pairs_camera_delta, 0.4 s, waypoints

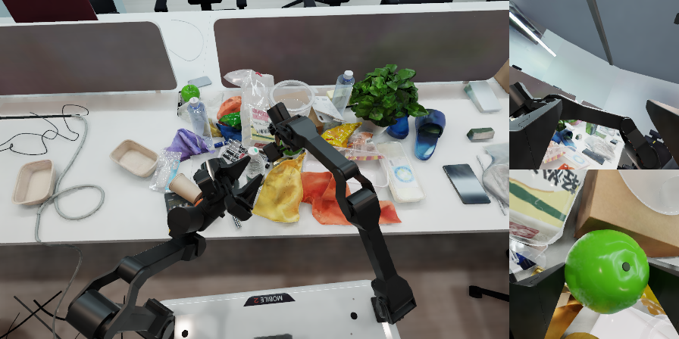R 128 -92 1011, 11 2 99, 84 -53 -8, 74. L -6 -2 660, 71 -69 -14, 31 49 -82, 85. Camera 876, -2 -55 -83

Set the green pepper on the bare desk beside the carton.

R: position x=+2 y=+11 z=+18 rotation rx=-1.1 ry=+2.7 rz=-0.5 grip=-7 | L: position x=+0 y=+0 z=+0 rotation rx=+0.0 ry=+0.0 rz=+0.0 grip=-1
